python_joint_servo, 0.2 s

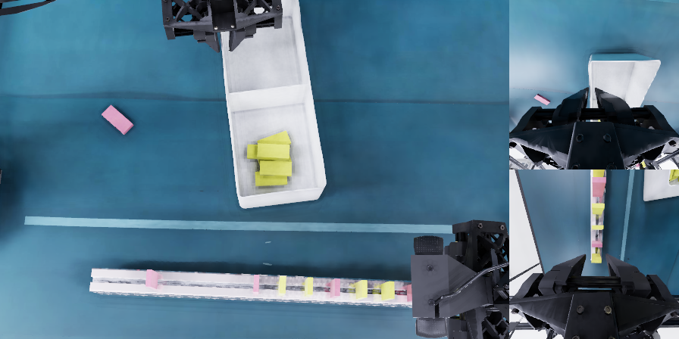R joints 33 -13 48 -12 42 42, -121 -211 94, 2 29 -96, 100 -2 1, 43. L joints 29 27 -4 1 66 -68, 227 60 62, 0 0 -100, 12 -99 0, 12. Camera -167 6 798, 27 1 -96, 1 -100 -1
right.servo_j([0.568, -0.234, 0.846, -0.217, 0.734, 0.734])
right.gripper.move(0.043)
left.servo_j([0.509, 0.478, -0.065, 0.009, 1.150, -1.193])
left.gripper.move(0.012)

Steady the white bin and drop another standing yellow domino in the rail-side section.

right.servo_j([0.569, -0.234, 0.848, -0.215, 0.736, 0.734])
right.gripper.move(0.044)
left.servo_j([0.510, 0.478, -0.065, 0.009, 1.151, -1.192])
left.gripper.move(0.000)
